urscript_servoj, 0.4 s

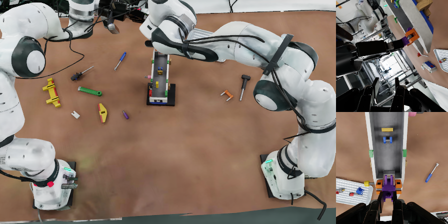R joints 61 30 -17 -80 -4 119 -125, 525 13 298, 26 0 -97, 8 100 2, 22. L joints -5 35 -18 -87 -75 103 -121, 589 58 366, -26 -95 -16, 52 0 -86, 35. Camera -271 20 1221, 43 -2 -90, -4 -100 0
servoj([1.0730, 0.5165, -0.2922, -1.3976, -0.0730, 2.0850, -2.1861]) # right
rq_move(191) # right
servoj([-0.0955, 0.6051, -0.3170, -1.5261, -1.3155, 1.8064, -2.1072]) # left
rq_move(154) # left

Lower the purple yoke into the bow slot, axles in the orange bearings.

servoj([1.0713, 0.5269, -0.2892, -1.3859, -0.0771, 2.0773, -2.1832]) # right
rq_move(254) # right
rq_move(153) # left
